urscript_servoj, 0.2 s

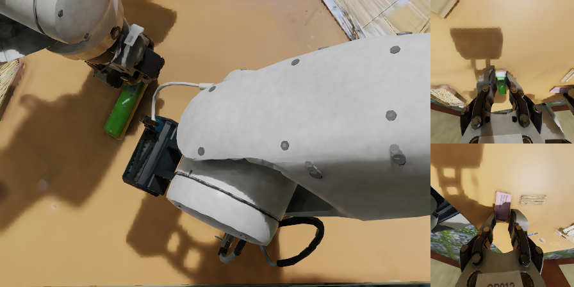R joints -9 -56 -37 -116 -14 22 53, 256 -89 16, 5 11 -99, 93 -37 0, 27. L joints 33 -75 0 -76 13 36 -66, 394 57 15, 3 -1 -100, -39 -92 -1, 19. Camera 149 -203 714, 22 23 -95, 5 -97 -22
servoj([-0.1550, -0.9743, -0.6396, -2.0288, -0.2491, 0.3811, 0.9209]) # right
rq_move(201) # right
servoj([0.5701, -1.3005, -0.0015, -1.3181, 0.2267, 0.6253, -1.1526]) # left
rq_move(216) # left

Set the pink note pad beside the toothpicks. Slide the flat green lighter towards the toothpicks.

servoj([-0.1721, -0.9626, -0.6355, -2.0658, -0.2770, 0.4116, 0.9377]) # right
rq_move(231) # right
rq_move(245) # left
